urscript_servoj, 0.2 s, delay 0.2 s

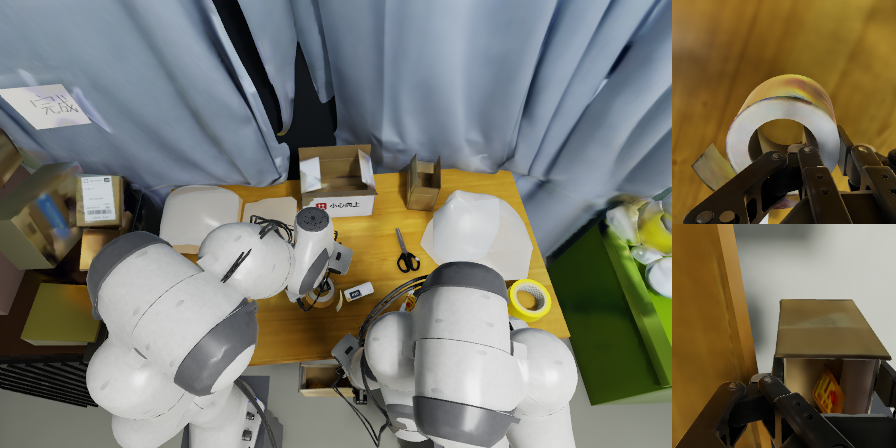R joints 99 20 -21 -174 -4 199 -7, 82 -22 -25, 10 9 -99, -100 1 -10, 67. L joints 45 -8 -85 -159 -17 157 39, 319 87 75, 2 2 -100, 90 44 3, 18. Camera -120 28 1127, 51 0 -86, 1 -100 0
servoj([1.7202, 0.3406, -0.3585, -3.0334, -0.0746, 3.4682, -0.1255]) # right
rq_move(61) # right
servoj([0.7860, -0.1337, -1.4776, -2.7667, -0.3023, 2.7373, 0.6854]) # left
rq_move(202) # left

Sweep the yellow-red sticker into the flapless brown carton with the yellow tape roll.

rq_move(62) # right
servoj([1.3998, -0.3432, -2.1017, -2.4378, -0.5759, 2.5387, 0.6837]) # left
rq_move(254) # left
